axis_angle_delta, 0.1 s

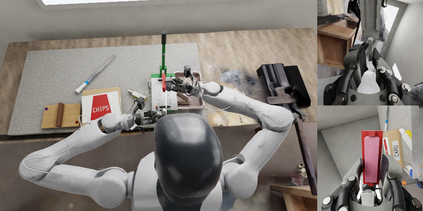R 497 -3 164, 37 92 -10, -22 -1 -98, 33. L 297 24 221, 18 -98 -7, 25 -2 97, 7. Camera 57 57 1015, 34 -1 -94, -6 -100 -1

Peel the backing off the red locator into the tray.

right position: -0.5 -2.8 -0.6; rotation: -0.48 -0.77 0.42 13.1; gripper: 2.2
left position: 0.0 0.0 -0.1; rotation: 0.86 0.19 -0.48 0.2; gripper: 0.0
